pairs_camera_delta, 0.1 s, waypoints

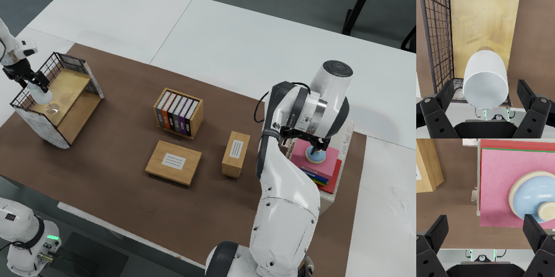R 290 31 977, -3 55 83, 92 33 -19, 87. L -650 -187 1142, 0 50 87, 96 23 -13, 87. Camera 1189, 0 -50 -87

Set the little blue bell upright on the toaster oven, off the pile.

R: position x=+54 y=-13 z=-42 rotation rx=+5.3 ry=+1.6 rz=-3.4 | L: position x=+13 y=-27 z=-45 rotation rx=-0.1 ry=-0.2 rz=+0.0 grip=-1
